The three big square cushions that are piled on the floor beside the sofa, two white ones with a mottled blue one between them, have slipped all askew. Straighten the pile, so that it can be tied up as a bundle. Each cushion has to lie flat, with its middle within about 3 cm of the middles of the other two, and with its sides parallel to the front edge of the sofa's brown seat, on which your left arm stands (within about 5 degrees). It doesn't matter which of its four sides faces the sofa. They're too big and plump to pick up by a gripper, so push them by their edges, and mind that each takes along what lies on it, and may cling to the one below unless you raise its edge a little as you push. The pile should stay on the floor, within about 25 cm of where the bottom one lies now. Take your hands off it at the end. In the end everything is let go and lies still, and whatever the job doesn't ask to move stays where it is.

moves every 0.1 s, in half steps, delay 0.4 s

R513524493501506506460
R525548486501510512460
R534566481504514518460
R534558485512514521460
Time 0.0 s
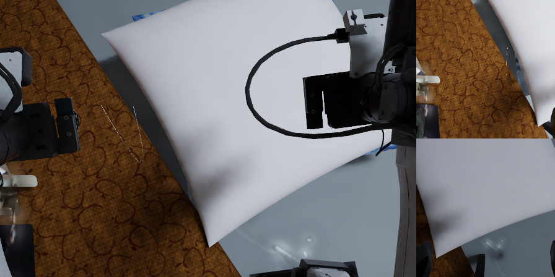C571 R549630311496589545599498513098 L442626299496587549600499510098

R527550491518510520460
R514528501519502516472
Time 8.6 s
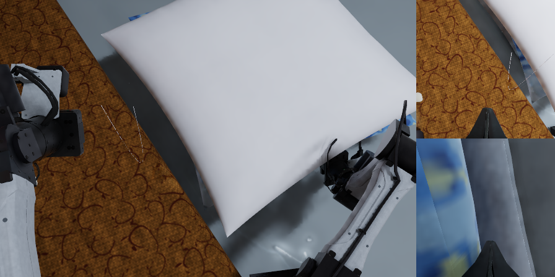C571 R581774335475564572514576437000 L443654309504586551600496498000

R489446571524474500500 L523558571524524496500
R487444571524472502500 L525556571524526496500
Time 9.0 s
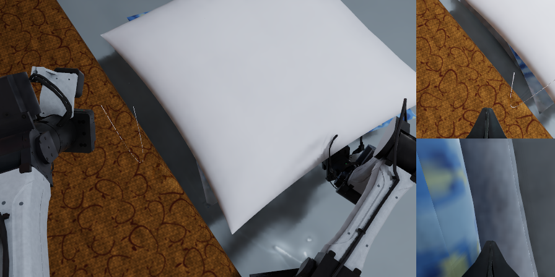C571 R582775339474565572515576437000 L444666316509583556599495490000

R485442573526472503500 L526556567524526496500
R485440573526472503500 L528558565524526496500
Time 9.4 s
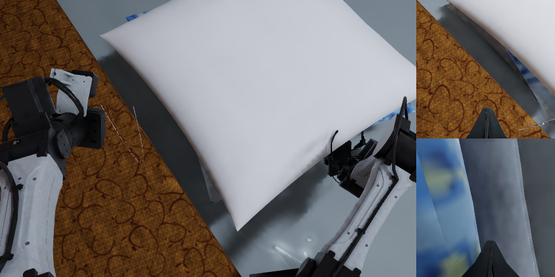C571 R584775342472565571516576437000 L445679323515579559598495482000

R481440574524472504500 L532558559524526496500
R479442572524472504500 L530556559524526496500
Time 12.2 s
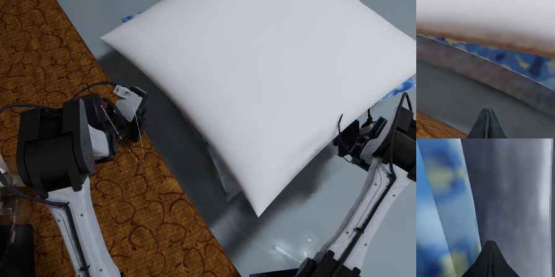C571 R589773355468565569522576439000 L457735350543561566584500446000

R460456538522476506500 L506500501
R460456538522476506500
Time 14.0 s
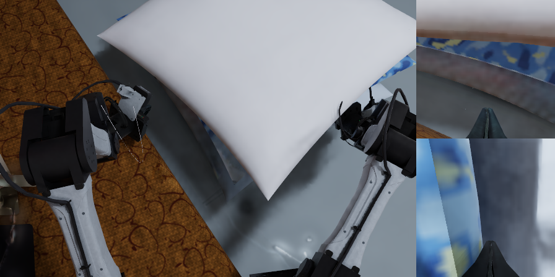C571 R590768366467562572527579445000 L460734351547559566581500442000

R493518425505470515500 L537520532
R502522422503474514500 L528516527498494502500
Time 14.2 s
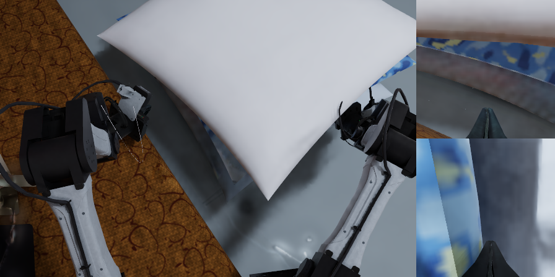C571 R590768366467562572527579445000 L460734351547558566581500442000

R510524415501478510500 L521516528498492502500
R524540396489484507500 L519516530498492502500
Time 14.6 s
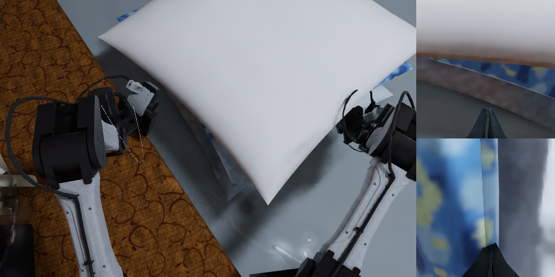C571 R590766362457556571531583453000 L466738356549558565580500439000

R493510387481488506500 L519498536496492500500
R480502396481488508500 L515496532496492500500
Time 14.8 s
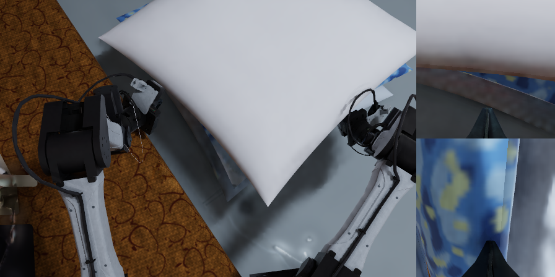C571 R592765358454553571533584458000 L467739358549558565580500440000

R465484406481488508500 L517498534494494499500
R453476409481488510500 L524494541
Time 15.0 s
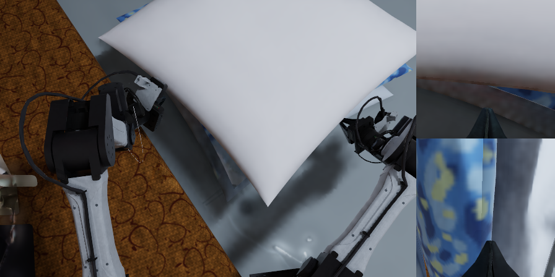C571 R597766353454554571534584458000 L469739360549558566580501440000

R446478412479490512500 L526490543
R451476425479490512500 L530484547
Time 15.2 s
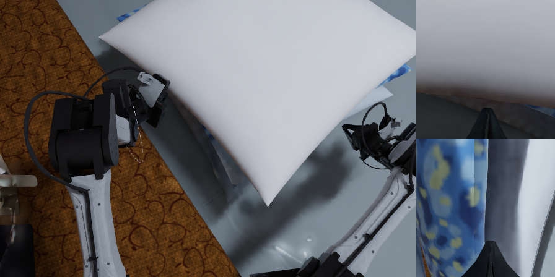C571 R597763348453555569536583458000 L470739363548558566581501441000

R456482431479492512500 L534478547
R456486433479494514500 L534476545
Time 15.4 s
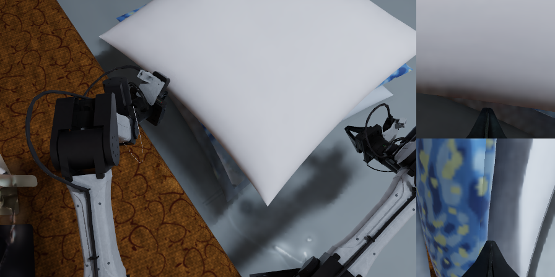C571 R597759346453555569538583460000 L470740364547559566581500442000

R458494436479494514500 L534474542
R460504438476496516500 L535474536506502499500
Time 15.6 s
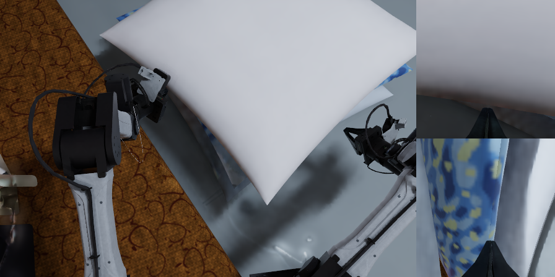C571 R594753343451556567540583461000 L470742367546561565582499443000

R461510442476496516500 L537472538506502499500
R463512446476498516500 L538472540508504497500
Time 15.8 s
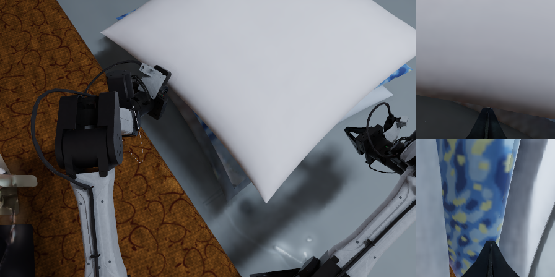C571 R593749342451556567542582462000 L470742369545561565582499443000

R465514446476498516500 L538470542508504497500
R469514449476498516500 L540470540508504497500
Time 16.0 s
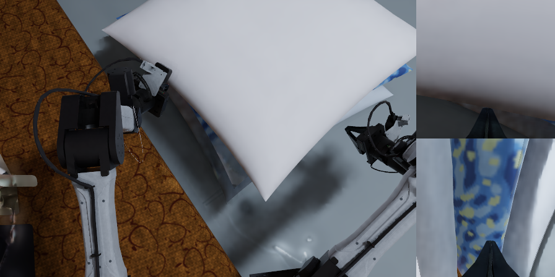C571 R592746342450556566543582463000 L470742370545562565583499444000

R469516449476498516500 L540468538506504497500
R467516449476498516500 L540468538506504497500
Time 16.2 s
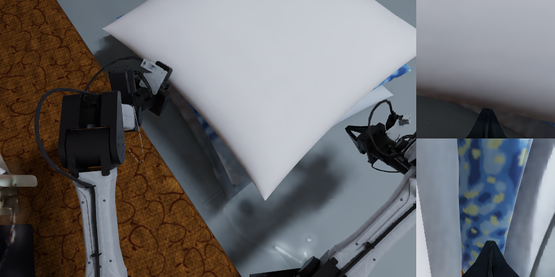C571 R592745341450556566543582463000 L470743371544562565583499444000

R467520449476498516500 L541466534508504497500
R467524449476498516500 L539466528509506495500
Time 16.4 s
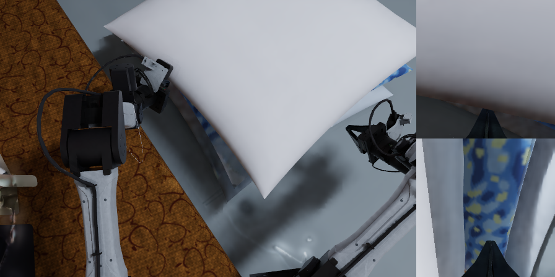C571 R592743341450556566543582463000 L470743373544562565583499444000

R467530449476498516500 L540466524509506495500
R467532449476498516500 L540466524509506495500
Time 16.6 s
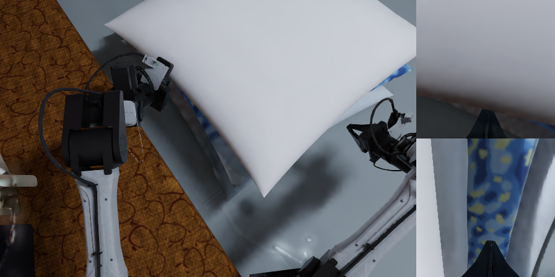C571 R592741341450556566543582463000 L471743375544563565583499444000

R467532449476498516500 L540466522509506495500
R469532449476498516500 L538466522509506495500
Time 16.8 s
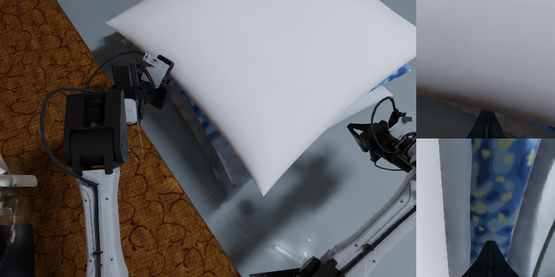C571 R592740341450556566543582463000 L471743375543563565583499445000

R470530453479498514500 L536466520509506495500
R476526459481500512500 L529468517510506497500
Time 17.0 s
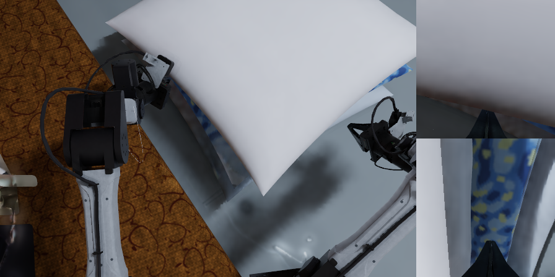C571 R592740341450556566543582462000 L471743375543563565583499445000

R479524466483500510500 L515472515508504497500
R484522474485500509500 L503474514508502497500
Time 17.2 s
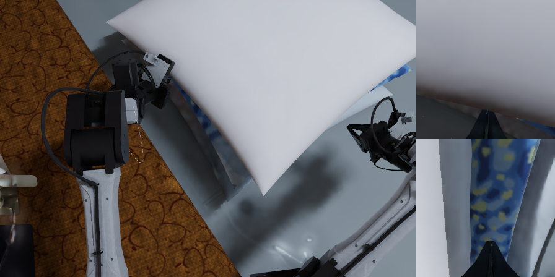C571 R591741340449556565542582462000 L472743376543563564583499445000

R490518481487502507500 L495474514508500499500
R495516487491502505500 L495476512508502499500
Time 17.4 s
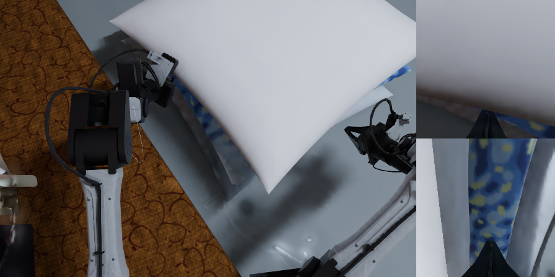C571 R589742338447557563541582461000 L475742376545562564583499444000

R497512492494502503500 L495478512508502499500
R499510494 L495478512508500499500
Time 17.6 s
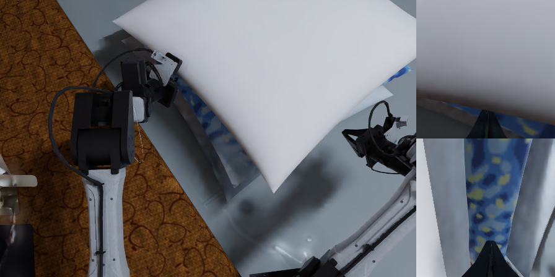C571 R588742337446558561540582458000 L476742377545562564582498443000

R500508496 L495480512508500499500
R500506498 L493480511506500501500
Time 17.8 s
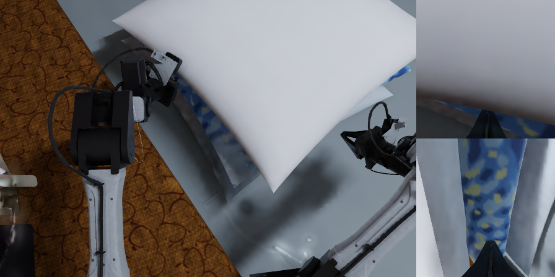C571 R587743336445559560540581457000 L476742377545562564582498443000

L493484509
L493488507
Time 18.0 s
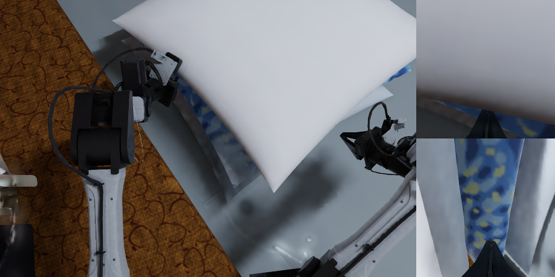C571 R587743336445559559539581456000 L476742377546562564582498443000

R502500504 L493488507
R502498504 L493488507
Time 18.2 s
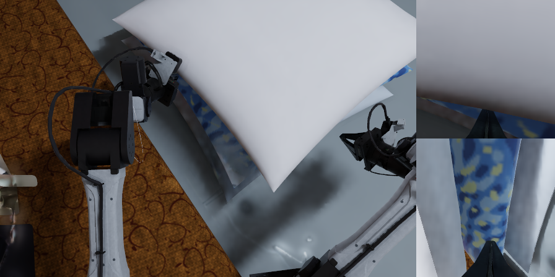C571 R587744335445559559539581455000 L476741377547561564582499442000

R502498504 L495488508
R502498504 L495490506
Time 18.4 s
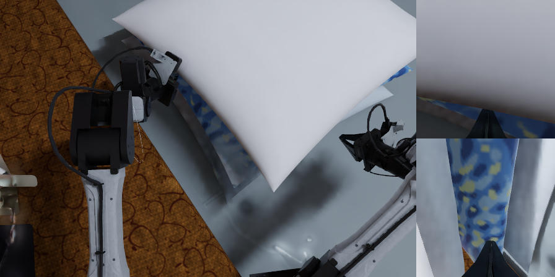C571 R587744335445559559538581455000 L477741377547560564582498442000

R502498504 L495490506
R502498504 L495490506
R502498504 L495490506
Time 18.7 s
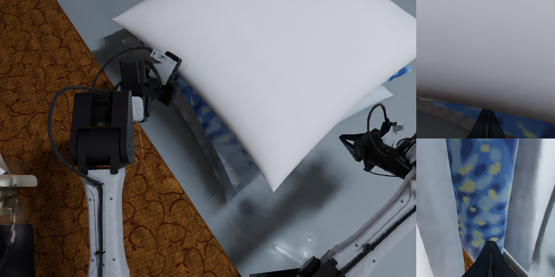C571 R587744335445559559538581455000 L476741377547560564582498442000

R502498504 L496492504
R502498504 L498494502
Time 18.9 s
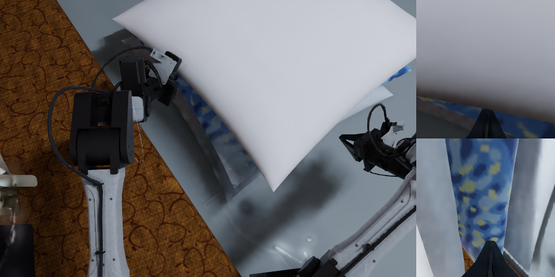C571 R587744335445559559538581454000 L476741377547560565582498442000

R502498504
R502498504 L498504498
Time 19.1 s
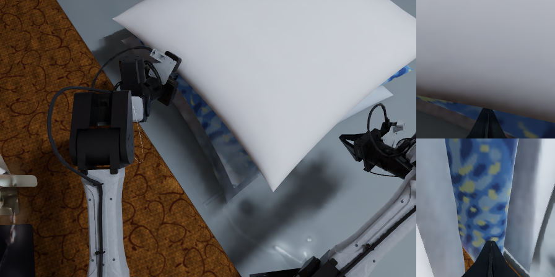C571 R587744335445559559538580454000 L476741377547560565582499442000

R504498502 L498508498
R504498502 L498508498
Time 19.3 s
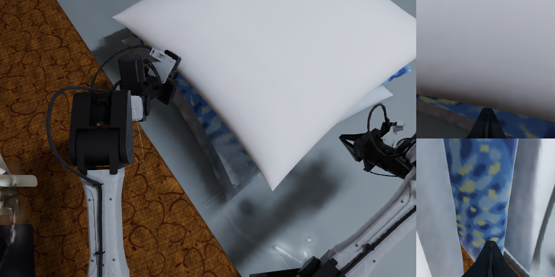C571 R587744335445559559538580454000 L476739378547560565582499442000

R483498490 L482506482
R460496478 L467504467
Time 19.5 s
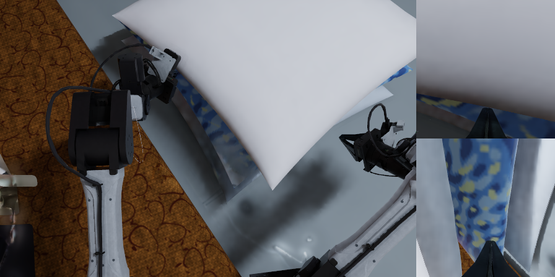C571 R587744335445559559538580454000 L476739378547559566582499442000

R441496470 L449494447498498500540
R440486478 L440486432498500498540
R461472504509498493500 L446494434496500500540
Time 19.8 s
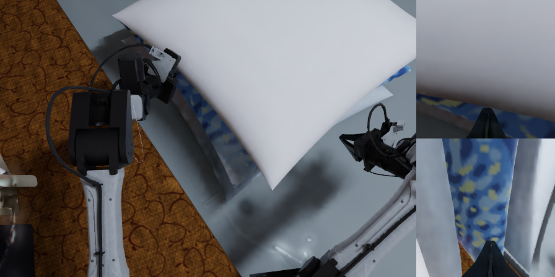C571 R587744335445559559538580454000 L476739378547559566582500442000

R477464534513500487500 L449514423486500499540
R479464548513500487500 L457532409474500499540
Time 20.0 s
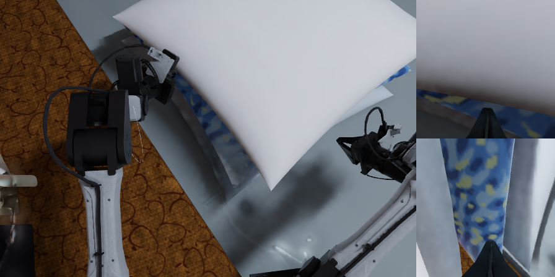C571 R581747329443559557534580451000 L473736376546559567582501442015

R477470546511502489500 L469544407468500497530
R480468542509502491500 L472530413468498497515
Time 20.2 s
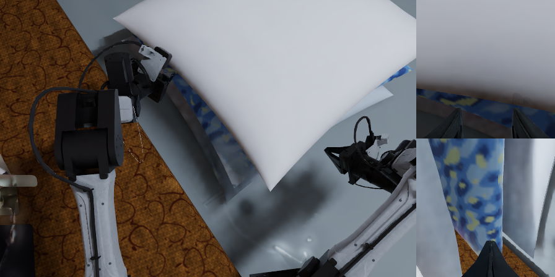C571 R575748327441559555533580450000 L469725377547552572581506442047

R488464537509504493500 L474524413464498497505
R497460534509504493500 L478538411460498496500
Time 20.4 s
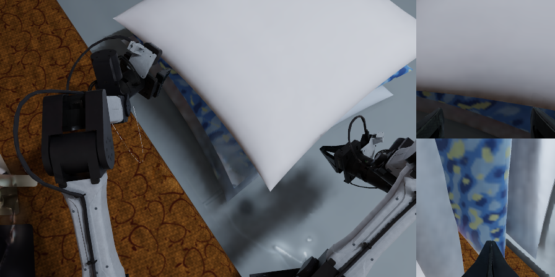C571 R573747329442559556535580451000 L465721375547550573581509442083

R490458537509502491500 L480548414458498494500
R480458536509502493500 L482562414456496494500
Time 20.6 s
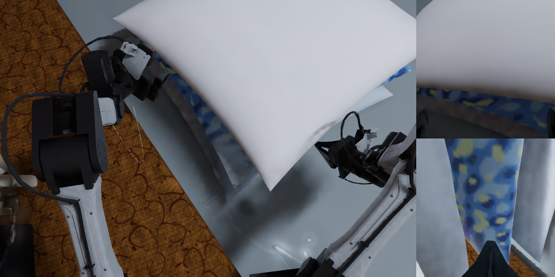C571 R570747331442559556535580452000 L463716374547549574581510442095

R470462535509502493500 L490588415452496493500
R468464535509502493500 L496602421453496491500
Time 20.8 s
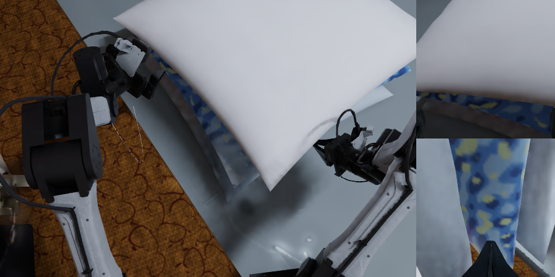C571 R568746333443559557535580452000 L461707372547547575580513442097

R462462539511500495500 L499612428455496492500
R456458542513498495500 L499616430455496492500
